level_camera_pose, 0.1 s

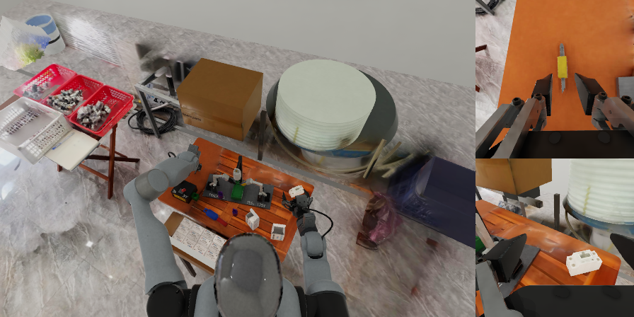R 238 1194 645, -12 26 96, 99 -1 12, 98. L -258 1283 844, -3 87 48, 96 16 -24, 30. Camera 1338, -2 82 57, 100 2 0
R560798411488526596599499512098 L436821461497587548596516476030

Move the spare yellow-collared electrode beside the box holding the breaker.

L435822462497587548596516476030
